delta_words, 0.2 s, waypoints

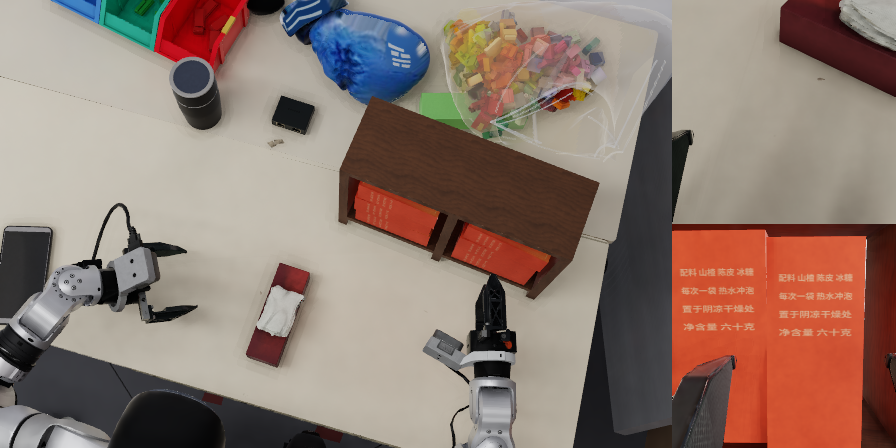R 213 1225 282, 2 2 100, 0 -100 2, 57. L -215 1304 312, 86 48 20, 23 -2 -97, 81. Camera 1392, 0 96 29, 100 0 0

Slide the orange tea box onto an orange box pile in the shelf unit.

R left 7 up 5 near 15 tipaway 1 tipright 1 open 24 L right 1 tipaway 0 open 1
